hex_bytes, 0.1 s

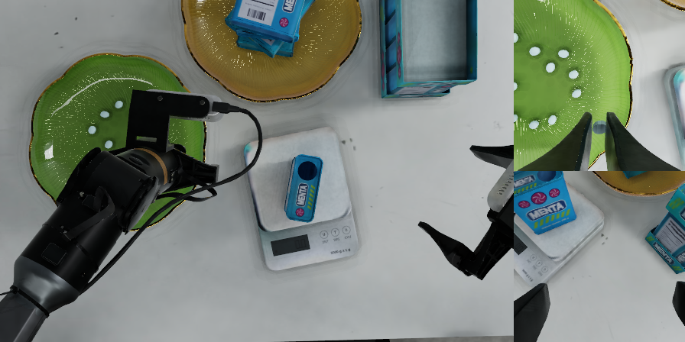R 214 647 -21, -53 77 35, 56 1 83, 99. L -127 709 17, 6 99 14, 99 -4 -12, 10. Camera 805, -2 100 0, 100 2 0

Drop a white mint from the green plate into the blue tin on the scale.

8008008008008008000008328AF79A7C783A8DEF7A
